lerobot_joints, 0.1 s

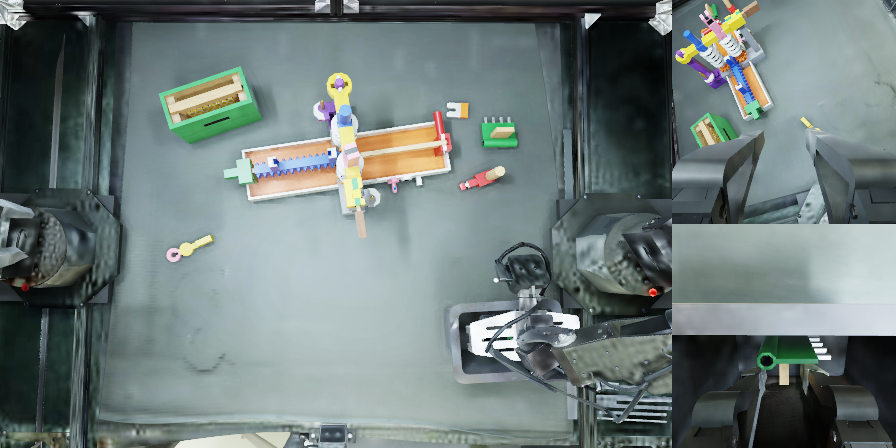R joints 30 -12 51 -1 49 118, -122 -266 44, -1 0 -100, -7 100 0, 29. L joints -4 -63 32 3 77 20, 11 308 320, 0 -68 -73, -92 28 -27, 32. Camera -5 -7 717, 7 1 -100, 1 -100 0
{"right_j1.pos": 29.6, "right_j2.pos": -11.7, "right_j3.pos": 50.7, "right_j4.pos": -0.8, "right_j5.pos": 49.0, "right_j6.pos": 117.7, "right_grip.pos": 46, "left_j1.pos": -3.8, "left_j2.pos": -63.1, "left_j3.pos": 31.8, "left_j4.pos": 3.0, "left_j5.pos": 77.3, "left_j6.pos": 19.5, "left_grip.pos": 50}

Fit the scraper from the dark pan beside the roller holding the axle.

{"right_j1.pos": 29.2, "right_j2.pos": -11.1, "right_j3.pos": 51.4, "right_j4.pos": -0.7, "right_j5.pos": 47.8, "right_j6.pos": 117.1, "right_grip.pos": 45, "left_j1.pos": -3.8, "left_j2.pos": -63.1, "left_j3.pos": 31.8, "left_j4.pos": 3.0, "left_j5.pos": 77.3, "left_j6.pos": 19.5, "left_grip.pos": 50}
